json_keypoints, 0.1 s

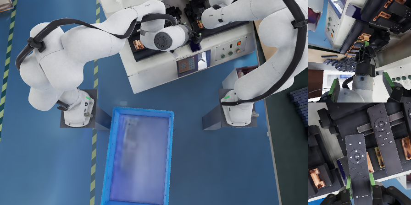R 478 -285 104, 18 8 -98, 15 -99 -6, 35. L 296 -176 290, 56 -47 -68, 64 77 0, 87. Camera -307 12 1258, 23 1 -97, 0 -100 -1
{"right": {"points": [457.1, -295.2, 222.2, 474.2, -257.7, 106.1, 482.5, -312.3, 102.9]}, "left": {"points": [229.1, -120.2, 371.6, 330.9, -135.5, 289.9, 262.0, -217.5, 289.6]}}

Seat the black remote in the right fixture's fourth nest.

{"right": {"points": [462.0, -295.0, 214.9, 487.3, -274.5, 99.0, 491.9, -294.0, 98.2]}, "left": {"points": [231.3, -120.2, 370.3, 333.0, -134.8, 288.3, 264.4, -217.3, 288.0]}}
